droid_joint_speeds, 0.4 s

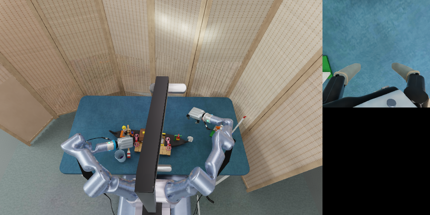R joints 58 -77 -12 -28 -123 63 57, 513 -279 138, 0 1 -100, 59 81 0, 51, tips 3 64 133, 5 136 140, -7 87 84, -25 86 81, -44 91 80. L joints -50 -73 20 -75 114 69 38, 354 202 75, 53 3 -85, 5 -100 -1, 10, tips -1 76 133, 1 112 140, 11 83 87, 29 83 82, 48 89 80. Camera -164 -31 1333, 55 0 -83, 2 -100 2

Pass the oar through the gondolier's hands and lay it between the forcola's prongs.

[0.00, 0.00, 0.00, 0.00, 0.00, 0.00, 0.00, 0.44, 0.000, 0.000, 0.000, 0.000, 0.000, 0.000, 0.000, 0.000, 0.000, 0.000, 0.000, 0.000, 0.000, 0.000, 0.000, 0.00, 0.00, 0.00, -0.01, 0.00, 0.00, 0.01, 0.73, 0.000, -0.009, 0.003, 0.000, 0.011, 0.005, 0.000, 0.000, 0.000, 0.000, 0.000, 0.000, 0.000, 0.000, 0.000]
